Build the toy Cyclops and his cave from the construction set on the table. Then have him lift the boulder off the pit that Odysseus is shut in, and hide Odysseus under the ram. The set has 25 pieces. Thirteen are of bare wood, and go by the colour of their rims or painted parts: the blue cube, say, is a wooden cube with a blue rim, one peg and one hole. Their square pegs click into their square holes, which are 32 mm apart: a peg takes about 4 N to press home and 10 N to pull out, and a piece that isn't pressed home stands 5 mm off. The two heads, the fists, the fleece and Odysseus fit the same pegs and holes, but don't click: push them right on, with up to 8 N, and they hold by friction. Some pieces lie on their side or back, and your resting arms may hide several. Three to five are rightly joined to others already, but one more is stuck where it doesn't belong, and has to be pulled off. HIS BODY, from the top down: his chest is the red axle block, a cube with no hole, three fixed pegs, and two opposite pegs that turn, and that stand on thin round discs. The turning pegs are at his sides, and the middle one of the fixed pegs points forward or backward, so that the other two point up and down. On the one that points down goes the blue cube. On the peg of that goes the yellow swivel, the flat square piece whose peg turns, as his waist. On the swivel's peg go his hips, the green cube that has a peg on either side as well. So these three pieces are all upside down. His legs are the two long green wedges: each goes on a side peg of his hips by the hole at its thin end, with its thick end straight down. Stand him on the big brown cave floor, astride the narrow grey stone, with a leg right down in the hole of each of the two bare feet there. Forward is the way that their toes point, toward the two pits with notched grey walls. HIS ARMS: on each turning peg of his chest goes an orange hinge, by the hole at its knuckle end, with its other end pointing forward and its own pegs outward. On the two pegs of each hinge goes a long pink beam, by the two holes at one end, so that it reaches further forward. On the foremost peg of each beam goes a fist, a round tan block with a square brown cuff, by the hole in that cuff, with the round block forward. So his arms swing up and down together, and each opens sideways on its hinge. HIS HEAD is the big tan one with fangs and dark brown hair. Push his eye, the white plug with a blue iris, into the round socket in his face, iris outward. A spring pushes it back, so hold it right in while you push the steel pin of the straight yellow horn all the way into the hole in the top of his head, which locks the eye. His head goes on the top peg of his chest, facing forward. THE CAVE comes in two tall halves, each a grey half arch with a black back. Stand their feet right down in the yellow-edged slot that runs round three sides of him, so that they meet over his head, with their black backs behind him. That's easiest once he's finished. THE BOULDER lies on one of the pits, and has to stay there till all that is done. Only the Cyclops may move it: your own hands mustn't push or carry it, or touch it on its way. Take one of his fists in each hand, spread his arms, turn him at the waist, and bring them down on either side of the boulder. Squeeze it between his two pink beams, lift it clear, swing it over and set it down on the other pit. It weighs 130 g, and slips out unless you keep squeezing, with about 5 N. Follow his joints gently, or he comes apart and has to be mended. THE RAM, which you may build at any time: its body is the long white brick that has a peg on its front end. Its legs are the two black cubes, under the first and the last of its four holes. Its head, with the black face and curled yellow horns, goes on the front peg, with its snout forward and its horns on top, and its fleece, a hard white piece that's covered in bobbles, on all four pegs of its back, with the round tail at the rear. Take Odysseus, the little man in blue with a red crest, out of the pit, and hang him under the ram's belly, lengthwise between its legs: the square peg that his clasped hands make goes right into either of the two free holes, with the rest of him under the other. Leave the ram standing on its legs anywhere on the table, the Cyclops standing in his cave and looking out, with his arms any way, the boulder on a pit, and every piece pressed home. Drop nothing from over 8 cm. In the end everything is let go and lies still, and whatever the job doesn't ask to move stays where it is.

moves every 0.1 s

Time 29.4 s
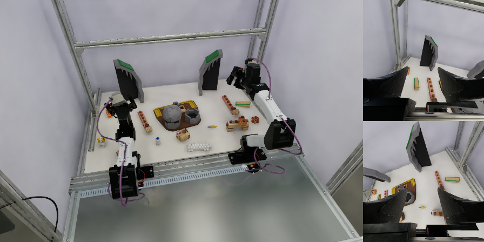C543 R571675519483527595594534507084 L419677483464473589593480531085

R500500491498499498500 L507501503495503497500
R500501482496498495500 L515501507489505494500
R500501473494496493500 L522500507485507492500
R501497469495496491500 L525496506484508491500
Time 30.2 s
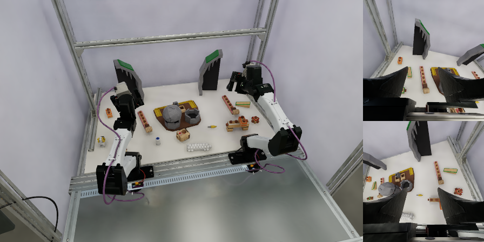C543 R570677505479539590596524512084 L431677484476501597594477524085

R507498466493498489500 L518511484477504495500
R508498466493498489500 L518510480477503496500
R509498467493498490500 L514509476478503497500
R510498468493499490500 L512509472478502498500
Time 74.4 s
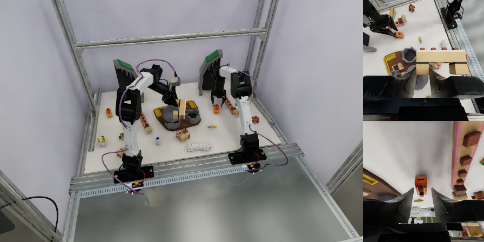C543 R557740542499600500599501487049 L497696496585552497494504400031

R487463486497508508505 L507492506528493506490
R481461480496512511500 L510493509530492507490
R476457478496516514500 L510493514531490506490
R473454475496518516500 L509494517532488506490
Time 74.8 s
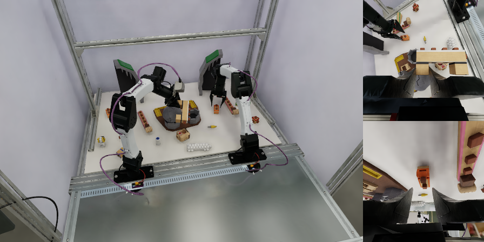C543 R554737538495600494598504478053 L501695493583555508494523403031

R471455471494519517500 L507493519532487505490
R471458468491520517500 L507489520533487505490
R470461468490520517500 L507485522534486504490
R470461469488520517500 L507483522535486503490
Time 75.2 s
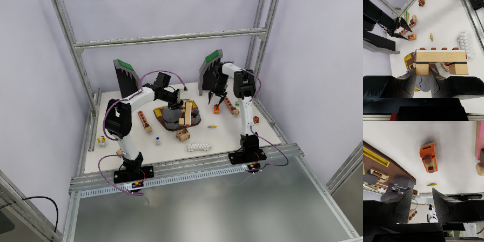C543 R548728530480597488589513457053 L505697492579556527495548412031

R471459469488520517500 L507482522535485503490
R471457470488520517500 L506479522536485502490
R472456468487519516500 L505476523537485502490
R473455469486519516500 L504474523538485501490
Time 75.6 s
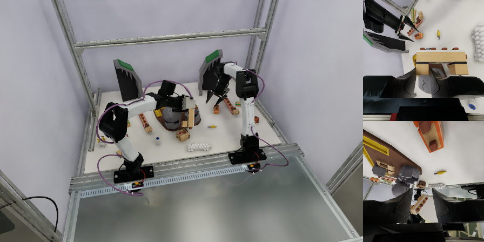C543 R542721522466592481578516439053 L509699492574552543496567426031

R473455470486519516500 L503471523538485500490
R475456470484519516500 L503468522539485500490
R476456470483519515500 L503466520539485499490
R477456471483518515500 L502463519539485498490
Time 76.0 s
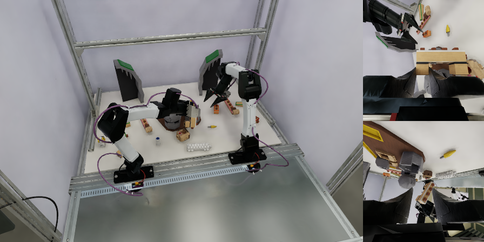C543 R538715516455586477565514426053 L512700493570545556493582443031

R479458472484517514500 L500462518538485497490
R482463478487512512500 L497464518531486496490
R483466480488511511500 L496466516528486496490
R485469483490509511500 L495469514525487496490
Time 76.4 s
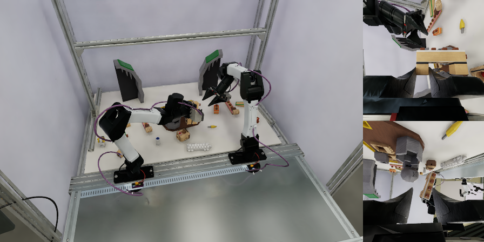C543 R534709511445579473553508416053 L515697494566532568493593463031

R486472482490508510500 L496472511524488495490
R488472484492507510500 L495475509521488495490
R487474486494506509500 L494476508520489495490
R487477486494505509500 L493474507519489495490
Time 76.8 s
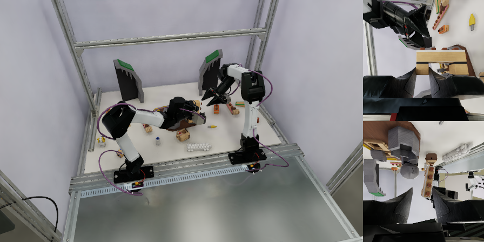C543 R533706508440575470546502411053 L517696494564524573491597476031

R487478487495505508500 L492474506519489494490
R486479488496504509500 L492475505518489494490
R488479490497504508500 L491477505516489494490
R490480493499503508500 L490478505513490494490
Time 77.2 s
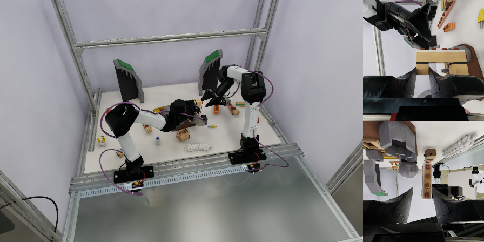C543 R530705505438571468543497410053 L518695495562516577490599488031

R492481495500502507500 L489477505511490493490
R493481496501501507500 L488479504509491493490
R494482495501500506500 L488482504508492493490
R494482495501500506500 L489484503507492494490
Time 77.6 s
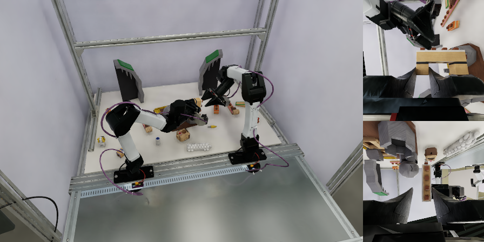C543 R530705505437571468542496409053 L518693495561513578491599491031

R494482495501500506500 L489485503506492494490
R494482495501500506500 L489485504506492494490
R494482495501500506500 L489485504506493494490
R494482495501500506500 L489485503506493494490
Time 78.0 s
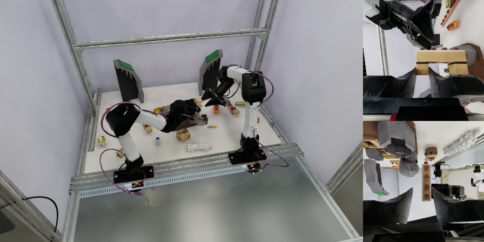C543 R530704505436570468542497409053 L518693495561512578491599491031

R495483495502500506500 L489485503506493494490
R497487497501500504500 L489485504505492494490
R499493498 L489485504505492494490
L489485504505492494490
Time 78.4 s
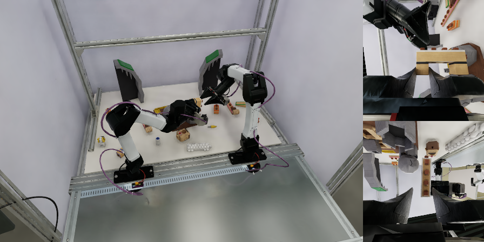C543 R529701504434568470542500409053 L518693495561512578491599491031

L489485503506493494490
L489485503506493494490
L490486503505493494490
L491487503505494494490
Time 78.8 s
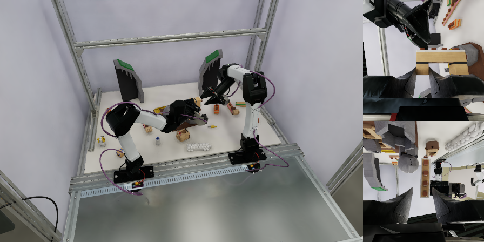C543 R529701504433568470542500409053 L517692495560511579492599492031

L491487503505494494490
L492488502505495495490
L492489502504495495490
L492489502504494495490
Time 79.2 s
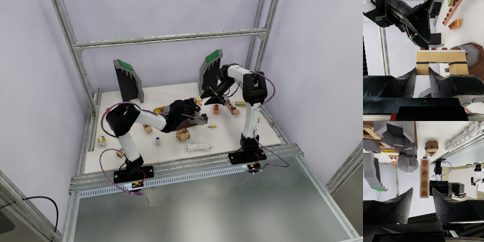C543 R529700503433568469542499409053 L517692495560511579492599493031

L492489502504494495490
L492489502504494495490
L492489502504495495490
L492489503504495495490
L492489503504495495490
L491489503504495495490
L491489503504494495490
L491489503504494495490
L491489503504494495490
L491489503504495495490
L492489503504495495490
L492489503504495495490
L491489503504494495490
L491489503504494495490
L491489503504494495490
L491489503504495495490
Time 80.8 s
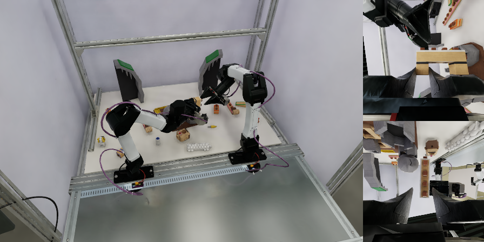C543 R529700503433568469542500409053 L517692495560511579492599493031

L492489503504495495490
L493490502504495496490
L493490502504496496490
L493491502503496496490
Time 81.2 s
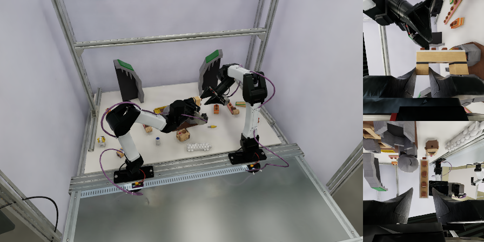C543 R529700503433568469542500409053 L517691495559509580493600493031

L494491502503496496490
L494492502503496496490
L494492502503496496490
L494492501503497497490
L495492501503497497490
L495492501503497497490
L494492501503496496490
L494492501503497496490
R500503500499501501500 L495492501503497496490
R501506499 L495492501503497497490
R501507498498502502500 L495491502503497496490
R501510496497502502500 L495491502503496496490
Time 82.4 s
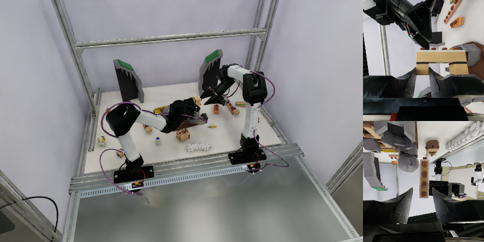C543 R528701503433567469541500409053 L517691496559509580493600493031

R501512494496502502500 L495491502503496496490
R502511495497502502500 L495491502503496496490
R502508497498502501500 L495491501503497496490
R502505498 L495491501503497496490
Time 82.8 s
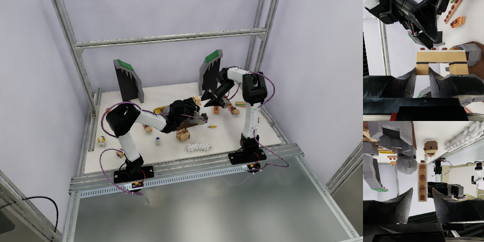C543 R528703502432566468541498409053 L516691496558509581494600494031

R502503499 L496492501503497497490
R502503498 L496493501502498497490
R502503498 L496494501502498498490
R502503498 L497494501502498498490
R503503498 L496494501502498498490
R503503498 L496494501502498498490
R503503498 L497494500502498498490
R502503498 L497494500502498498490
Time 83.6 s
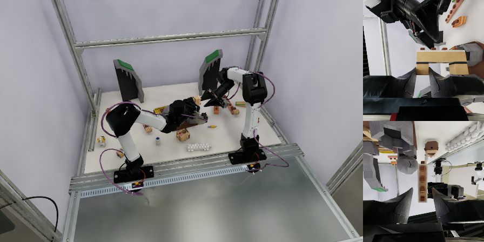C543 R528703503432566468541499409053 L516691496558508581494600494031

R502502498 L497494501502498498490
R502502498 L497494501502498498490
R502501498 L497494501502498498490
R502501498 L497494500502498498490
R502501498 L497494501502498498490
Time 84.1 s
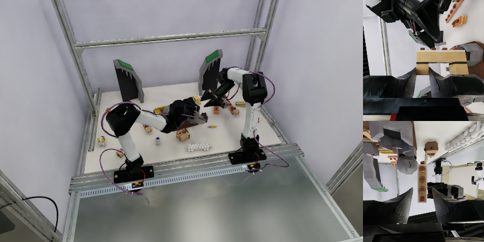C543 R528704503432566468541498409053 L516691496558508581494600494031

R502501498 L497495500502498498490
R502501498 L498495500502499498490
R502501498 L498495500
L498496500
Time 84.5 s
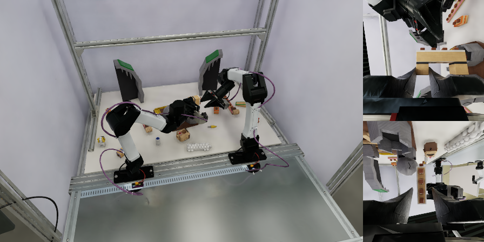C543 R529705502432565467540497409053 L516690496557507582495600495031

R500498499 L498497500
R500497500 L498497500
R500497500 L497497500
R500497499 L497497500
R500497499 L498497500
R498494501502499500500 L497497500
R497491503503499499500 L497497500
R497491503503499499500 L497497500
R497491503503499499500 L497497500
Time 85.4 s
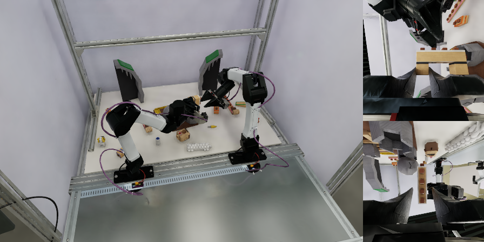C543 R529704503431565468540497408053 L516690496557507582495600495031

R498493501 L497497500
R498494500 L498497500
R498494500 L498497500
R499494501 L499497500
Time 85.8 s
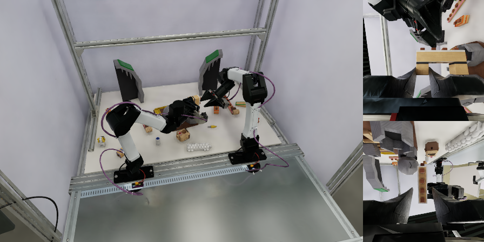C543 R529704503431565469540497408053 L516690496557506582496600496031

R499495501 L499498500
R499494501 L499498500
R498495500
R498495500
R499495500
R499495501
R499495501
R498495500
R499495500
R499495500
R499495501
R499495500
R498495500
R498495500
R499495500
R499495501
R499495501
R499495500
R499495500
R499495500
R498495500
R498495500
R499495501
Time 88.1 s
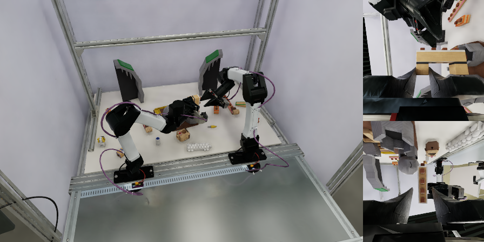C543 R528704503431565469540498408053 L515689496557505582496600496031

R500496500
R500496500
R500497500
R500497500
R499497500
R499497500
R500498500
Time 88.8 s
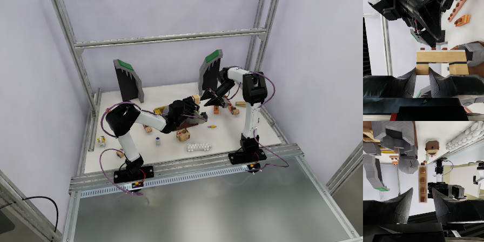C543 R528703503431565469540498408053 L515689496557505582496600496031

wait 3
R496502498
R491506496
R487509494
R486512494502499500500
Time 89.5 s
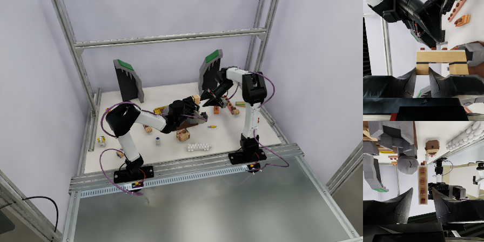C543 R526703503432566468540498409053 L515689496557505582496600496031

R487515493
R487515494501499500500
R486514494
R486513495
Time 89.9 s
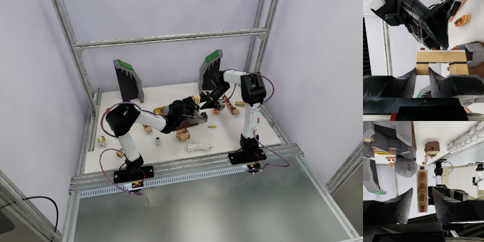C543 R522707500433566467542498409053 L515689496557505582496600496031

R487515495
R489514495
R490512496502501500500
R493508497
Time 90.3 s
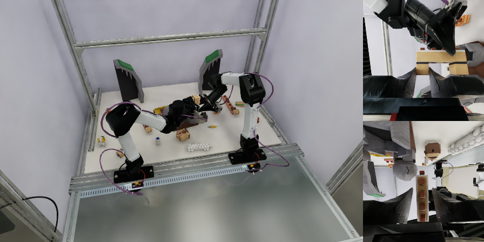C543 R519710499433566467542497409053 L515689496557505582496600496031

R494507498
R494507498
R494508496
R493509495
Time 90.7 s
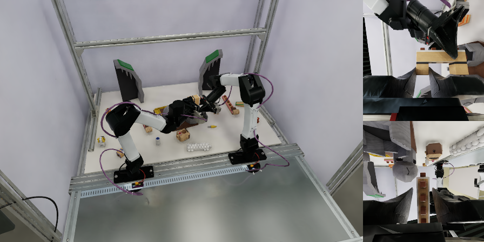C543 R517711499433566467542498409053 L515689496557505582496600496031

R495507496
R497505497
R499504498
R500504498
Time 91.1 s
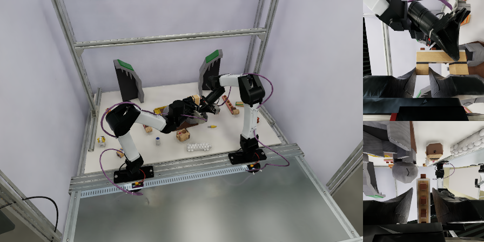C543 R516712498432566468541498409053 L515689496557505582496600496031

R501504497
R501504497
R501504497
R501503497
R501503497
R501503497
R501503497
R501503497
R500503498
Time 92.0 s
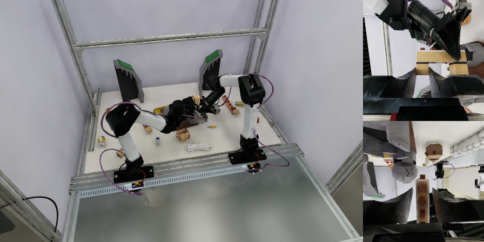C543 R516713498432566468541498409053 L515689496557505582496600496031

R500502499
R499502500
hold
hold
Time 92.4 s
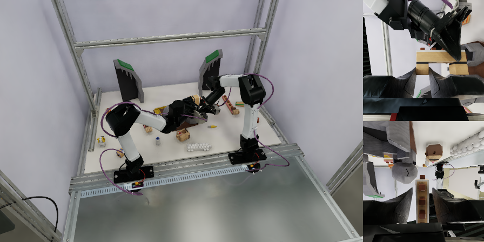C543 R516713498432567469541499409053 L515689496557505582496600496031

hold
hold
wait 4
R500500500500499500460
R500500499500499500460
